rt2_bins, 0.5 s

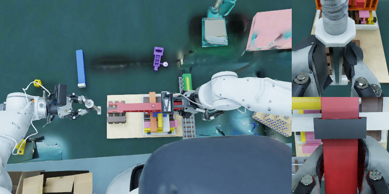R 367 -69 141, 3 51 -86, 100 -5 1, 28. L 391 234 156, 1 -99 -16, -100 -1 1, 13. Camera 170 52 1050, 26 -2 -97, -7 -100 0

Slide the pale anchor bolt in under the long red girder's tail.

0 128 128 128 128 128 128 255 122 120 112 141 129 121 255
